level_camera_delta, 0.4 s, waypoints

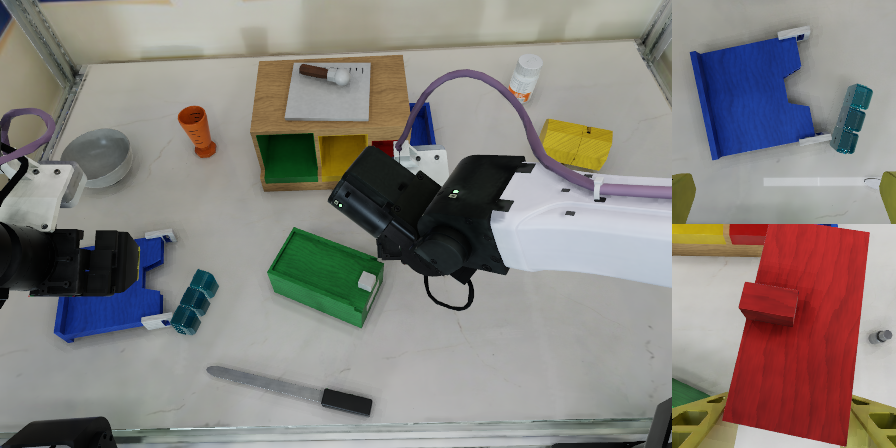R 79 509 317, 6 81 59, 100 -6 -1, 45. L -303 439 238, -4 91 41, 100 4 0, 93. Camera 619, -4 84 54, 100 5 0

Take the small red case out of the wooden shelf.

R662501464504493505455 L500500500500500500500
